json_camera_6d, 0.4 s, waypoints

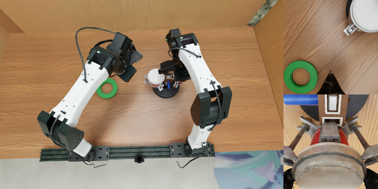R 195 -105 809, 27 29 92, -5 -95 31, 73. L -59 -100 745, 24 5 97, 74 63 -22, 0. Camera 907, -1 -32 -95
{"right": {"position": [0.195, -0.105, 0.809], "rotation": [-0.960, 0.135, 0.245, -0.053, -0.948, 0.313], "gripper": 0.073}, "left": {"position": [-0.059, -0.100, 0.745], "rotation": [0.625, -0.772, -0.117, 0.743, 0.634, -0.215], "gripper": 0.000}}

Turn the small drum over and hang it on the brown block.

{"right": {"position": [0.198, -0.110, 0.805], "rotation": [-0.960, 0.133, 0.245, -0.053, -0.950, 0.307], "gripper": 0.033}, "left": {"position": [-0.059, -0.100, 0.745], "rotation": [0.624, -0.772, -0.118, 0.743, 0.634, -0.215], "gripper": 0.000}}
